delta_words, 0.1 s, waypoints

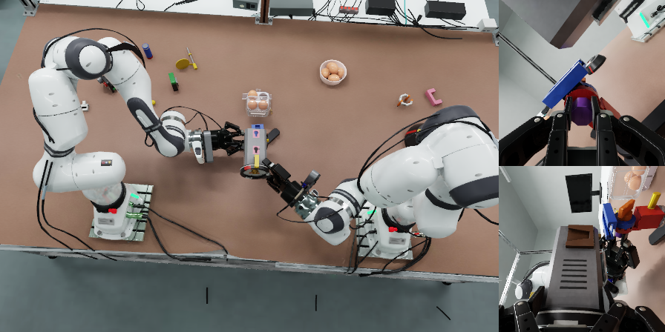R 58 1036 404, -71 -3 71, -8 100 -3, 79. L 9 1138 557, 100 -4 5, 6 72 -69, 26. Camera 1276, 1 93 36, 100 -1 0

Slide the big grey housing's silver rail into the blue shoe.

R right 17 up 1 away 14 tipaway 2 ccw 2 tipright 4 close 40 L left 9 down 15 near 2 tipleft 2 close 26
